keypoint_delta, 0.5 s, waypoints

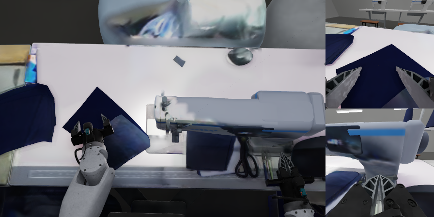R 381 1003 156, -6 23 97, 100 0 6, 0. L -259 1102 296, -26 55 79, 95 0 31, 82. Camera 1112, 0 95 30, 100 0 0

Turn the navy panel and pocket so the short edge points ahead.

R501499500498502500498502500 L500488496503505500495505495
